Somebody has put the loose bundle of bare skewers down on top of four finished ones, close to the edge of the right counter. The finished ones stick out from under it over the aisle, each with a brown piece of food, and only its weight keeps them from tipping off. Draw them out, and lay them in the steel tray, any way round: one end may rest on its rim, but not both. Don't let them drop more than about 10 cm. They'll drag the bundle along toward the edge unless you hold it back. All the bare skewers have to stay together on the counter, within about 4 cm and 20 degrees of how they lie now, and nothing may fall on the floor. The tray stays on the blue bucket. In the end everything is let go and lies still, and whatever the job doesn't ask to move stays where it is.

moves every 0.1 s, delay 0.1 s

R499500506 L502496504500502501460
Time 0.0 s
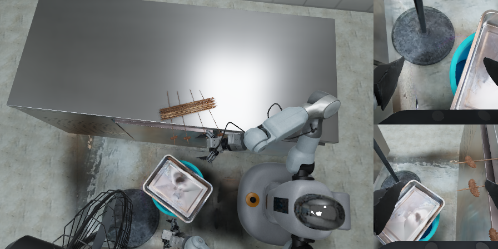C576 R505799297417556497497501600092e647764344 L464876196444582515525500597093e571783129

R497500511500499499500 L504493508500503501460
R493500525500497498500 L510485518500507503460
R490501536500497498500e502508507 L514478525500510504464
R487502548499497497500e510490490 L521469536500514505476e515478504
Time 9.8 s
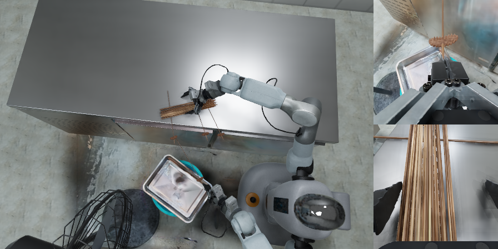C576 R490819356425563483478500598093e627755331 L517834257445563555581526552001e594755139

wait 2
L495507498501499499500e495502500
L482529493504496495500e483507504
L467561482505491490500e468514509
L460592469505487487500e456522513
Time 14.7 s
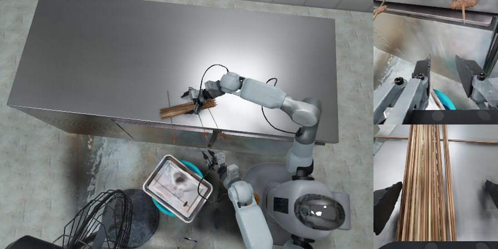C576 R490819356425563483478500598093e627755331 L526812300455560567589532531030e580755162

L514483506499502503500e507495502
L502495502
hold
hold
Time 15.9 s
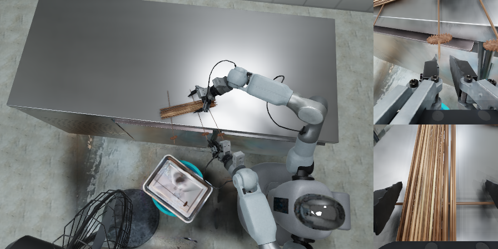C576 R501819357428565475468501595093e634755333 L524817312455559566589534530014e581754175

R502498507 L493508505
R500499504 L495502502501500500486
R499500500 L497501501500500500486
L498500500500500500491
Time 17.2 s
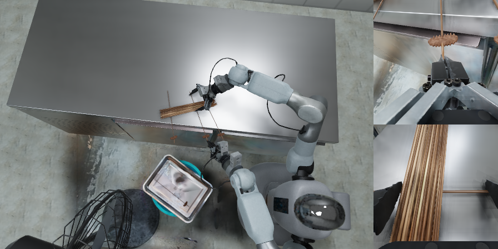C576 R502819360428564475468500595093e635756334 L524818307455560566589534530001e581754170

L519502448
L521503443
L523504443e534495449
L524505442e540496451
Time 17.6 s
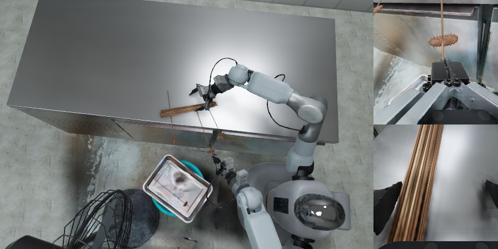C576 R502819360428564475468501595093e635756334 L531818285455560566589534530001e589754150

L523504442
L522505444
L523506446499499500500e539512453
L522515460500493498500e541501475
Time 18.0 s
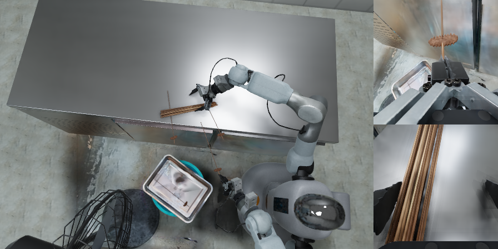C576 R502819360428564475468501595093e635756334 L539818263454561565589534531001e603755133

L521523473501487497500
L521534488501482496500
L521539499501480495500
L518532502499485497500
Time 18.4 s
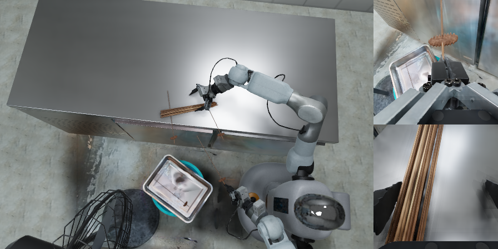C576 R502819360428564475468501595093e635756334 L546829257443562554580526554001e614751133

L512520501499491498500
L505508501500496499500
L502504500
hold
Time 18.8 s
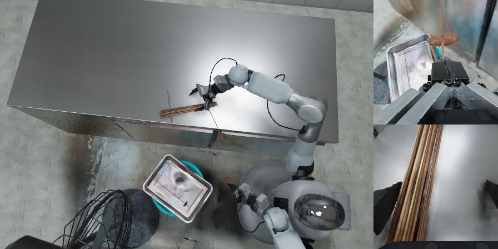C576 R502819359428564475468501595093e635756334 L548834257440563549576525560001e616746142

L502501500
L501501500
hold
hold
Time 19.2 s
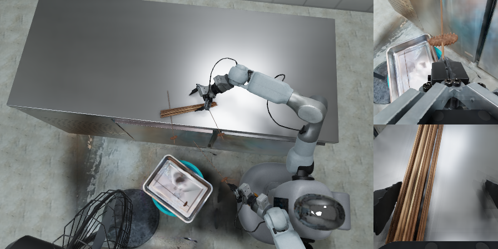C576 R502819359428564475468501595093e635756334 L549834257440563549576525560001e614747142

hold
L496502500501499500500e496500501
L483508500503497497500e483502503
L464519499505495494500e465506505
L446532497508492492500e450512507
L435549490508490490500e439520509
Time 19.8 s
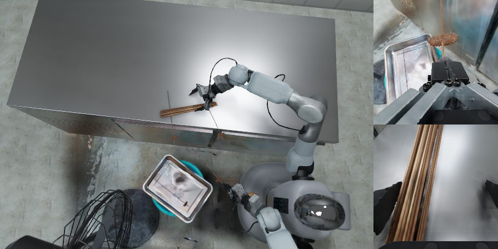C576 R502819359428564475468501595093e635756334 L536840258440563550573516566001e603750144

L431569480507489490500e433529509
L433585470505488490500e432537510
L444600461502489490500e435544510
L457605456499490492500e441549509
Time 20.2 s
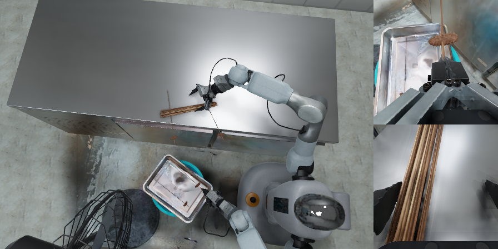C576 R502819359428564475468501595093e635756334 L511872248442566547564502577001e579763147

L472604454498492493500e449550508
L487593457497495494500e461546506
L496573464497497496500e472537504
L499544478498499498500e484523503
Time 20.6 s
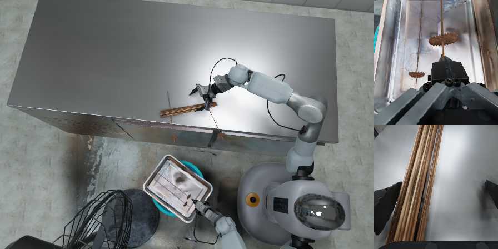C576 R502819359428564475468501595093e635756334 L504909231444572540558500582001e562779150

L499518491e494509501
L497503498
hold
hold
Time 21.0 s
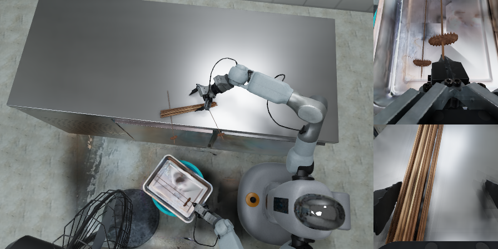C576 R502819359428564475468501595093e635756334 L504913229444573540558500582001e558784151

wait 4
L500508500499500499500
L500515500
L501528500498500497500
L500536499498500496500
L500534499498499497500
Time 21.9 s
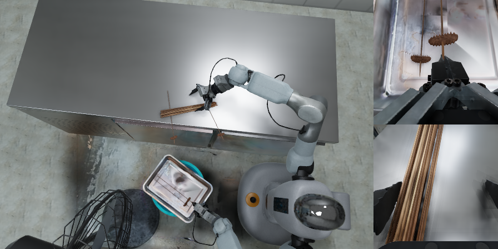C576 R502819359428564475468501595093e635756334 L504923229447576538558499581001e555788153

L499528498
L499519499
L499513498
L499506499500500500530
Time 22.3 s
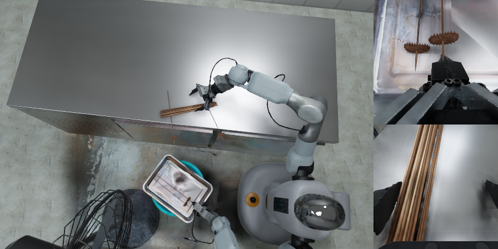C576 R502819359428564475468501595093e635756334 L504931229447576537558500582001e552795156

L500503499500500500530
L500500500500500500524
L500500500499500500509e500502495
Le500502495
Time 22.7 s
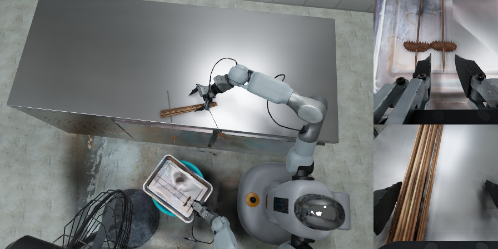C576 R502819359428564475468501595093e635756334 L504932229448577537558500582029e551796156

hold
hold
hold
L497494504e501498498
L492478518501501502500e503492499
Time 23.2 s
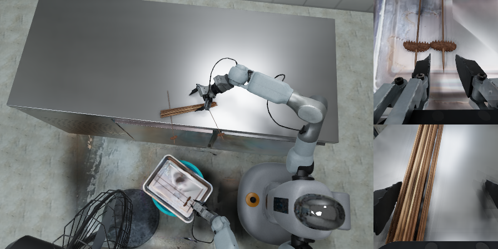C576 R502819359428564475468501595093e635756334 L504932229448577537558500582030e552795156

L485454538503503504500e507482502
L483431556503505505500e510473505
L486410570503508507500e514466507
L495392579504510509500e519461508
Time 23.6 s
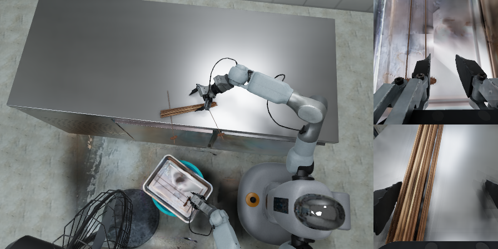C576 R502819359428564475468501595093e635756334 L499907249446573542563501578030e556786157

L509380582503511510500e523458509
L527373581502513511500e527457509
L544371577501516511500e531458508
L560378567499517512500e534460508
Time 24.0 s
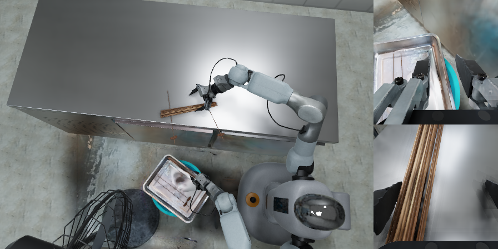C576 R502819359428564475468501595093e635756334 L508859280446565554575509565030e566770160

L570388556498516513500e535463508
L578404544496516513500e534468507
L576421533495515512500e532473506
L568440523496512511500e527479505
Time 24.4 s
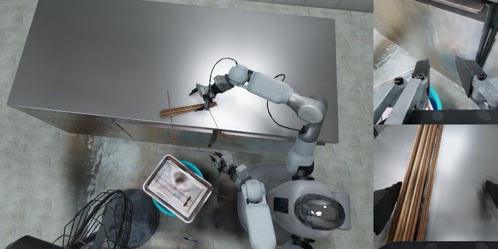C576 R502819359428564475468501595093e635756334 L537819298448559562585526547030e578757162

L552458514497509509500e521485504
L533477507497506505500e513491502
L514492503499502502500e505497501
L503499501
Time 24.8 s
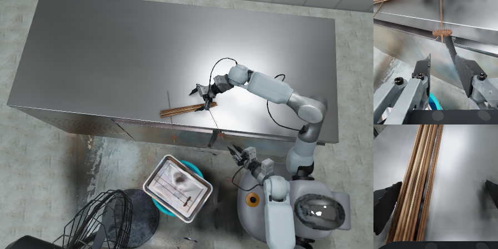C576 R502819359428564475468501595093e635756334 L551808302449557564586534539030e585752163

hold
L502502500
hold
hold
R506498496500498500500 L497505505499500500484
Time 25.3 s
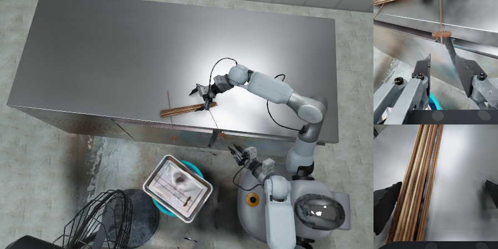C576 R502819359428564475468501595093e635756334 L552808302448556565586534539030e585752165

R512495494 L494508510499500500484
R527496498500494500500 L486513519500499500488
R538496503500492500500 L480517525
R530497508500494501500 L480519522e493503526
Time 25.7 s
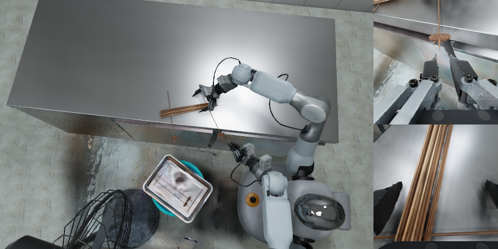C576 R511819359430565470461501592093e639756335 L548813309448557564586534539015e582753170

R519497508500497501500 L482516517e495503521
R508498507 L487511510
R502498509 L491508506
R500499506 L495503502500499500486
